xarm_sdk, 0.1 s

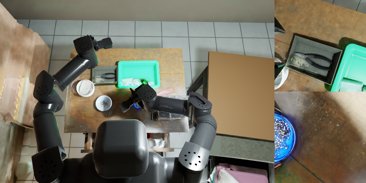R 377 -68 3, 0 0 -100, 80 60 0, 82. L 581 196 167, 0 0 -100, -94 -34 0, 50. Camera 57 -42 1259, 30 -1 -95, -1 -100 1
right.set_servo_cartesian([377.0, -68.0, 2.8, 179.9, 0.0, 126.9])
right.set_gripper_position(649)
left.set_servo_cartesian([580.6, 195.5, 166.5, -179.8, 0.1, -70.1])
left.set_gripper_position(397)

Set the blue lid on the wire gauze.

right.set_servo_cartesian([377.4, -68.9, 11.1, 179.9, 0.0, 126.9])
right.set_gripper_position(328)
left.set_servo_cartesian([580.6, 195.3, 166.5, -179.8, 0.1, -70.0])
left.set_gripper_position(399)
